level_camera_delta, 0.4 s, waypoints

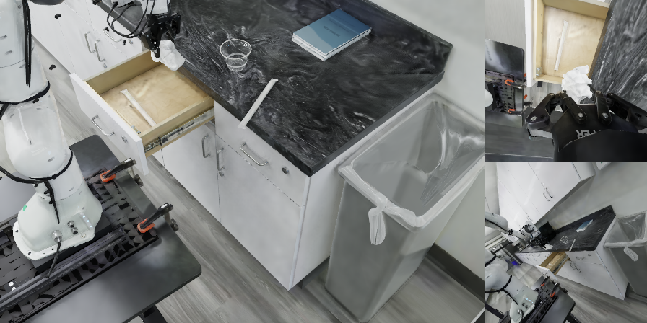R -231 893 1197, 1 100 -2, 63 1 77, 55. Camera 1008, 0 76 65, 100 0 0

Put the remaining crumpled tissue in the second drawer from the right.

R480672488503520502460
